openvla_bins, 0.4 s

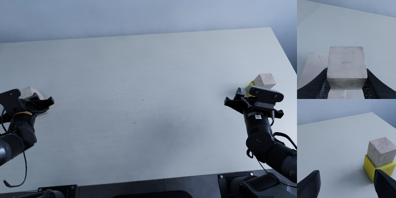R 336 -17 608, 27 -61 75, 96 25 -14, 67. L -410 0 629, -38 -49 78, 91 -38 20, 39. Camera 694, 0 -46 -89

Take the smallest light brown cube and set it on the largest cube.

128 128 128 128 128 128 174 96 127 147 116 133 126 70
